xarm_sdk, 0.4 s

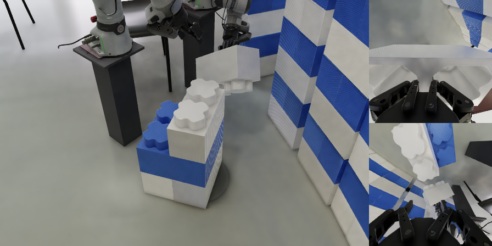R 387 -223 704, 6 50 -87, -99 -5 -10, 82. L 288 126 413, 39 -73 -57, 83 1 56, 27. Camera 1208 -1091 1353, -53 52 -67, 72 69 -4
right.set_servo_cartesian([387.0, -222.6, 704.3, -173.7, 29.4, -83.9])
right.set_gripper_position(785)
left.set_servo_cartesian([287.7, 126.1, 412.6, 135.3, 37.3, 59.7])
left.set_gripper_position(260)

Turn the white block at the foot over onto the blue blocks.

right.set_servo_cartesian([366.8, -211.7, 738.8, -167.3, 36.6, -74.4])
right.set_gripper_position(784)
left.set_servo_cartesian([290.7, 100.3, 495.0, 119.9, 37.1, 44.9])
left.set_gripper_position(3)
